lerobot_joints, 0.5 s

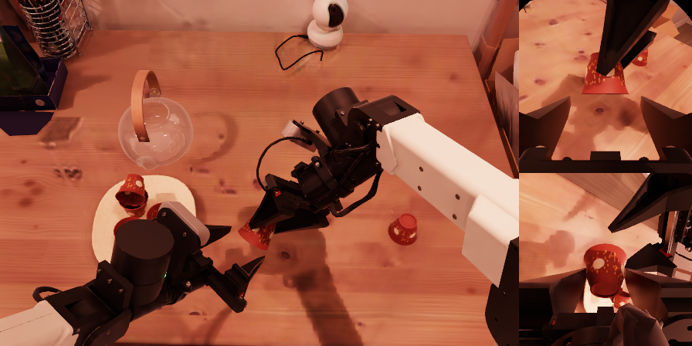R joints 25 115 96 -62 -47 10, 324 -14 162, -22 72 -66, -22 62 75, 43. L joints -40 79 36 16 9 -3, 295 24 151, 57 -68 -46, -72 -69 12, 70. Camera -12 -10 769, 58 1 -82, 0 -100 -1
{"right_j1.pos": 25.2, "right_j2.pos": 115.2, "right_j3.pos": 96.4, "right_j4.pos": -61.7, "right_j5.pos": -47.1, "right_j6.pos": 10.1, "right_grip.pos": 49, "left_j1.pos": -39.8, "left_j2.pos": 78.7, "left_j3.pos": 36.1, "left_j4.pos": 16.1, "left_j5.pos": 8.8, "left_j6.pos": -2.6, "left_grip.pos": 80}

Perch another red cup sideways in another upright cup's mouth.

{"right_j1.pos": 25.2, "right_j2.pos": 115.1, "right_j3.pos": 96.4, "right_j4.pos": -61.7, "right_j5.pos": -47.1, "right_j6.pos": 10.1, "right_grip.pos": 35, "left_j1.pos": -40.2, "left_j2.pos": 83.2, "left_j3.pos": 37.7, "left_j4.pos": 19.6, "left_j5.pos": 8.6, "left_j6.pos": -2.3, "left_grip.pos": 80}
